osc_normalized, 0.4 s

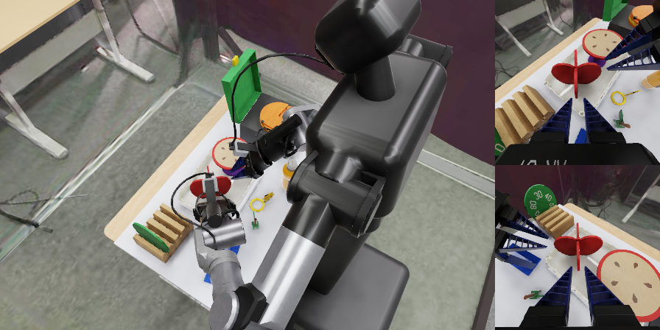R 328 58 138, 56 51 -66, 67 -74 0, 26. L 326 169 125, 50 -56 -66, -75 -67 0, 25. Camera -57 585 1182, 29 -47 -84, -85 -53 0

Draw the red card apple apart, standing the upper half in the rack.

[0.000, 0.000, 0.000, 0.001, 0.001, 0.000, 0.49, 0.018, -0.007, 0.002, -0.013, -0.004, 0.009, 0.50]
